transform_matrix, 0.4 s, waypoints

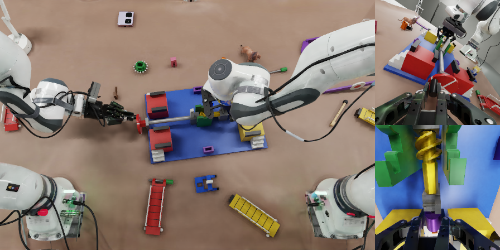R 331 -161 56, 4 -26 -97, 99 14 0, 33. L 302 255 68, -6 -93 -36, -85 -14 50, 17. Camera -94 15 1027, 35 1 -94, 1 -100 -1
right matrix: -0.137 0.990 0.038 0.331 0.956 0.142 -0.255 -0.161 -0.258 0.001 -0.966 0.056; gripper: 0.033
left matrix: 0.519 -0.853 -0.060 0.302 -0.338 -0.140 -0.931 0.255 0.785 0.503 -0.361 0.068; gripper: 0.017

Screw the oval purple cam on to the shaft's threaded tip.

right matrix: -0.136 0.990 0.046 0.331 0.956 0.144 -0.255 -0.160 -0.259 0.009 -0.966 0.056; gripper: 0.000
left matrix: 0.521 -0.850 -0.081 0.266 -0.335 -0.117 -0.935 0.247 0.785 0.514 -0.346 0.086; gripper: 0.000
